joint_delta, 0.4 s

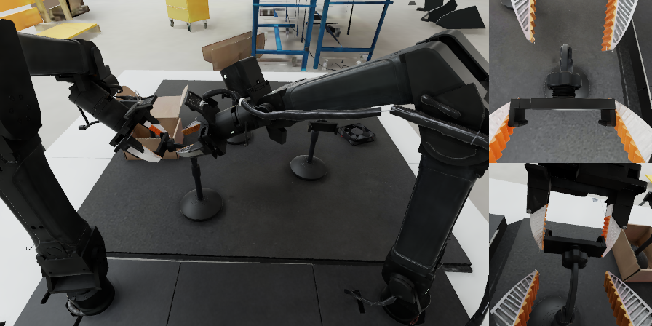R joints 52 99 68 -3 -31 -32, 262 136 222, 10 88 -47, 98 -1 19, 58. L joints 9 93 73 -79 45 102, 269 199 201, -2 -71 -70, -100 3 0, 73. Camera -207 -4 561, 76 2 -65, 2 -100 0

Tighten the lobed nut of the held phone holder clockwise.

R508523514511509504501 L500500500500500500485
